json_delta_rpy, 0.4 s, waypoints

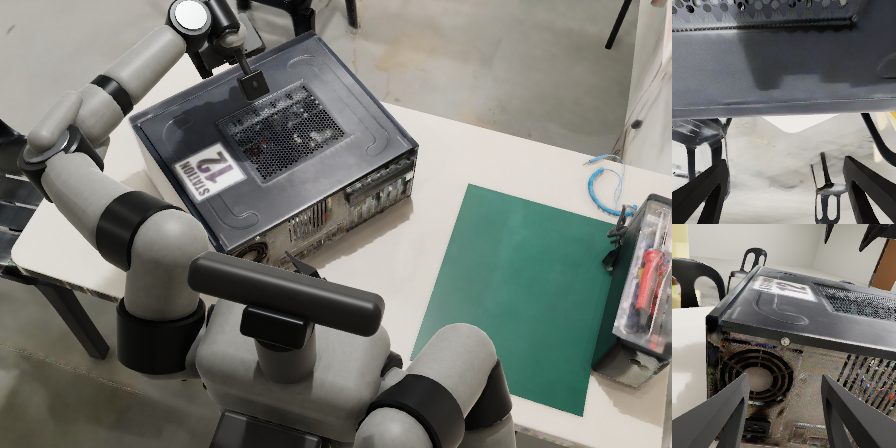R 250 124 165, 65 76 -2, 75 -64 19, 47. L 563 326 264, 26 32 -91, -77 64 1, 76. Camera -266 -126 1242, 49 14 -86, 28 -96 0

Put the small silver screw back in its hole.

{"right": {"position": {"x": -0.3, "y": 0.3, "z": 2.0}, "rotation": {"roll": -0.2, "pitch": -0.6, "yaw": 0.5}, "grip": 0.53}, "left": {"position": {"x": 1.9, "y": 1.7, "z": 12.4}, "rotation": {"roll": 0.6, "pitch": -0.2, "yaw": 0.5}, "grip": 1.00}}
